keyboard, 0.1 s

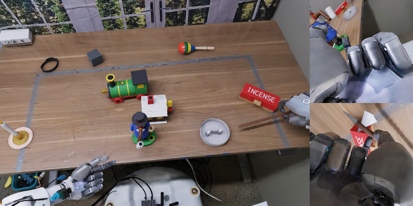R 500 803 419, 7 97 25, 16 23 -96, 7, tips -39 -160 222, -38 -174 222, -17 -148 123, 4 -150 118, 19 -160 112. L -152 773 223, 90 -28 33, 31 95 -5, 35, tips -70 137 224, -70 183 225, -34 144 125, -13 145 122, 3 153 113. Camera 879, 0 86 50, 100 0 0

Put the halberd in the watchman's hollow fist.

R> a22 r11 s3 i4 q4 l2 x7 L> z2
